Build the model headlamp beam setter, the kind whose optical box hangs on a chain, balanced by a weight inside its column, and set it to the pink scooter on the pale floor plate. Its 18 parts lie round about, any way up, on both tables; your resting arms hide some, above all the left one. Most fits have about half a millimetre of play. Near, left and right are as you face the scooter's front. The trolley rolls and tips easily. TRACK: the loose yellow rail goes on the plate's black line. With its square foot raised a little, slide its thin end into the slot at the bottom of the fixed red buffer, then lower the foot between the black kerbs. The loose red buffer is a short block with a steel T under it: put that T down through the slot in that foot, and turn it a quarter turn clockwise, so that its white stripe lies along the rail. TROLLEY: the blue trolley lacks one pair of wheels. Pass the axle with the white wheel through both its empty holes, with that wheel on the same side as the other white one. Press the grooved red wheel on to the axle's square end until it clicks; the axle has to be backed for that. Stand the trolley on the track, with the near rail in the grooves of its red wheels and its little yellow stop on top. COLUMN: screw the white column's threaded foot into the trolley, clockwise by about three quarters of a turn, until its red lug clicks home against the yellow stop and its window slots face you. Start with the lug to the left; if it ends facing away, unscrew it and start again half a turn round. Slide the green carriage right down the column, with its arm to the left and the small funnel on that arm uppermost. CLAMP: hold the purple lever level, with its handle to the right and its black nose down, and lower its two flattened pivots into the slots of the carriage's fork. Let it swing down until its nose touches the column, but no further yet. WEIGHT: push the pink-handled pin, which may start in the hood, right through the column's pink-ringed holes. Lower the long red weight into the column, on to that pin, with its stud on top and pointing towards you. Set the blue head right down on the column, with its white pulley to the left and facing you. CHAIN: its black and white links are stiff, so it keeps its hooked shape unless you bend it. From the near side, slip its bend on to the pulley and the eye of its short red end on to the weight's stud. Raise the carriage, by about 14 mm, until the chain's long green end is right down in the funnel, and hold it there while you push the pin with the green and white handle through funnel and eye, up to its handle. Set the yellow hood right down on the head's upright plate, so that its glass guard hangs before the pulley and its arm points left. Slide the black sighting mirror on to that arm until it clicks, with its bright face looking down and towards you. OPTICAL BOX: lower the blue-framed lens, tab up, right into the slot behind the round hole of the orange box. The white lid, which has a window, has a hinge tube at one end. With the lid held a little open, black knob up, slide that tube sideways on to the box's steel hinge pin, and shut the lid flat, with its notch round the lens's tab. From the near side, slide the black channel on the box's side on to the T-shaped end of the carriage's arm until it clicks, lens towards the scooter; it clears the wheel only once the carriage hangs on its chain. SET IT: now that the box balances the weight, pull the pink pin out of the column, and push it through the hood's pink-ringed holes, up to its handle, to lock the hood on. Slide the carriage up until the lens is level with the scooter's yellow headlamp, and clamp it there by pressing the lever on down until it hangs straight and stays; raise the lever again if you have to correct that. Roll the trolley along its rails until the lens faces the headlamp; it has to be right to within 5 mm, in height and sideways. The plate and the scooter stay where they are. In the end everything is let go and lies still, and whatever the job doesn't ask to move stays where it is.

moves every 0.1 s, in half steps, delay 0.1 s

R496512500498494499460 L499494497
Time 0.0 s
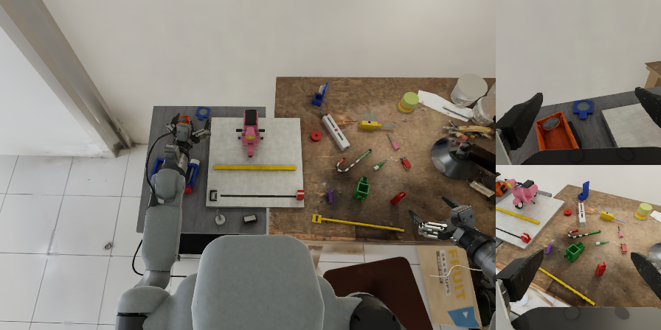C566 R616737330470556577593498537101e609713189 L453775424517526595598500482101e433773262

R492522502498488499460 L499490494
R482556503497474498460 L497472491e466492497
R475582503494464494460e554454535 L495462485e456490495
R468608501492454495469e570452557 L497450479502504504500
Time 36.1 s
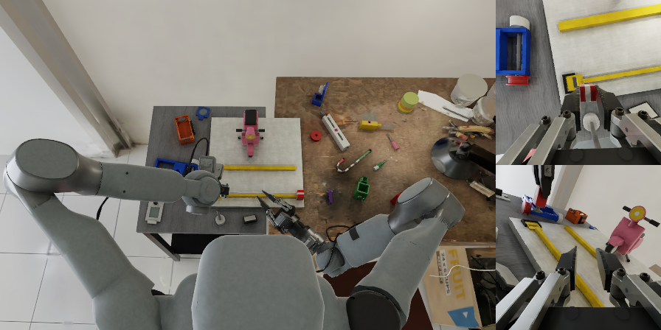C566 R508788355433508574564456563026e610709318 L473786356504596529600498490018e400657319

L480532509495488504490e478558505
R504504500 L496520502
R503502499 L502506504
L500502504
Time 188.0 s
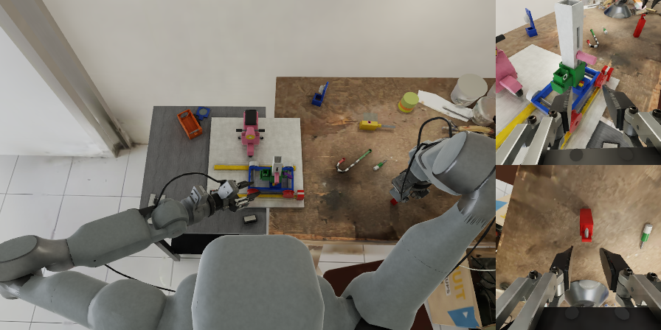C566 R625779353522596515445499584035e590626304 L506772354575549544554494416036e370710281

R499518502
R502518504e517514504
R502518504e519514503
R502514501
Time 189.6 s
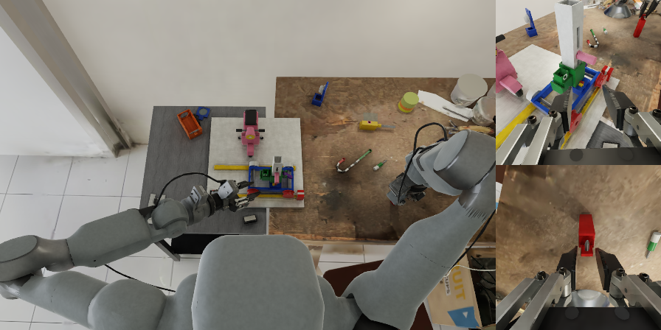C566 R625786353521597515445499583019e593631308 L506772354575549544554494416036e370710281

R500502500500502500487
R498502499500500500487
R499502497500500500487
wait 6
R498496499 L497496508502498494500
R498492499 L496492514500494488500
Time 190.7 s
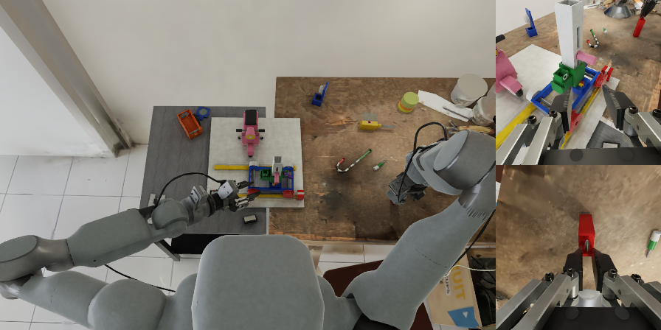C566 R625786354521597515445499584014e593631307 L507771354576547545554493416036e370710280

R491476499499498502490 L483488534497486479500
R487460501500496500490 L477480551496480469500
R463448510501490498490 L471480564498478466500
R440446512500484500490 L471484564498476463500
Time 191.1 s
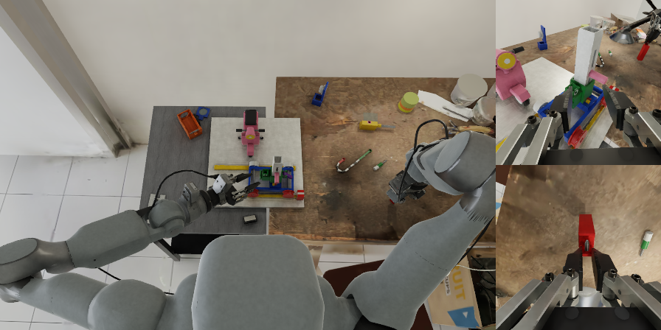C566 R623781354521597515443499582014e592628305 L505766361579534552559482422036e370711279

R413444518500476500490e469456466 L477488551498480470500
R402442520500474500490e473458461 L483496534499486480500
R389442524502472501490 L490498520499494490500
R389442524502470501490 L495504508
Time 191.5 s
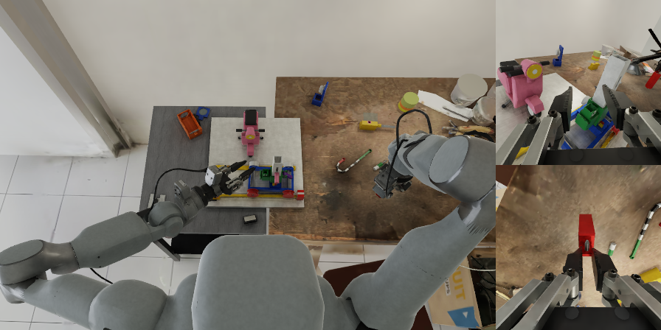C566 R606771357518597518431499573014e586620299 L501763370577519561563469429036e371715279

R390442520500470500490e483470463 L497504505
R393442519501472498490e499478461 L498502503
R387442525502472501490 L496502502
R388444523502470501490 L496502502
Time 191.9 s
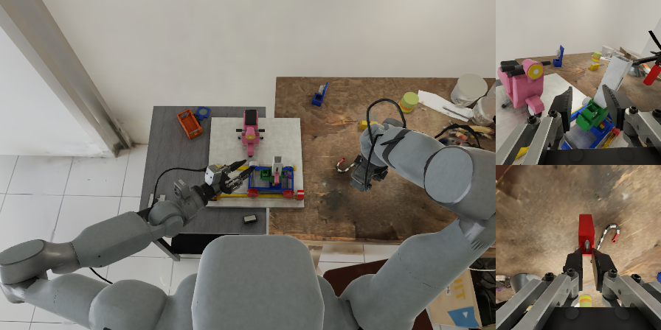C566 R585760360515597521418500558014e581615293 L501763370577519561563469429036e372715279

R391442523502470501490e501490479 L496502502
R392442521502472501490e516496482 L496502502
R387442525502472501490 L496502502
R387440528502470501490 L496502502
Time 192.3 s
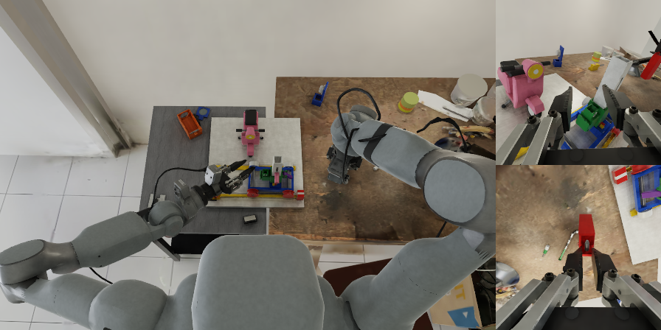C566 R563750364510597523408500540014e580613290 L501763370577519561563469429036e372715279

R393440526503470499490e502504504
R397442527503472499490e517510511
R392446524501474503490
R396448521502474501490
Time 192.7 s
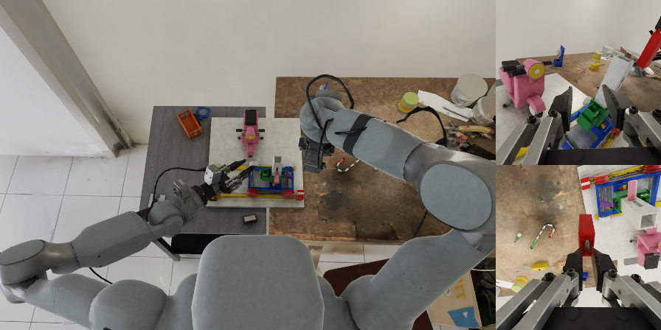C566 R542739368505597525402500521014e579613291 L501763371577519561563469429036e372715279

R408454522503476499490e499514528
R414460519500478500490e514524537
R435480513500484504490
R456494510501490503490
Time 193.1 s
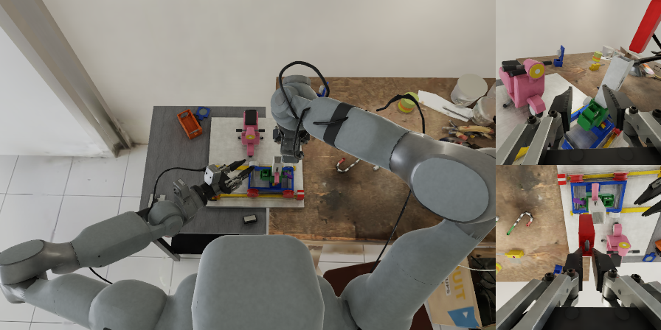C566 R525732371501597525400500506014e577615296 L501763371577519561563469429036e371715279

R483504504e515520524
R492506502e527524524
R496502502
hold
